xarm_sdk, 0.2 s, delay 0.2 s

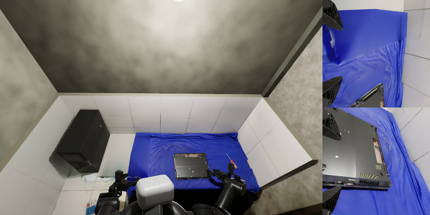R 422 -478 72, 61 55 -57, 24 -81 -53, 92. L 335 187 176, 68 -40 -61, -33 -92 23, 92. Camera -45 -29 1367, 70 0 -72, 1 -100 1
right.set_servo_cartesian([422.1, -477.9, 71.5, -137.3, -38.6, -13.7])
right.set_gripper_position(850)
left.set_servo_cartesian([334.9, 187.4, 175.7, 159.2, -49.1, -3.6])
left.set_gripper_position(850)

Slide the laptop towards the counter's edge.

right.set_servo_cartesian([422.4, -478.2, 71.6, -137.4, -38.6, -13.6])
left.set_servo_cartesian([364.1, 67.9, 151.6, 149.9, -46.1, 2.9])
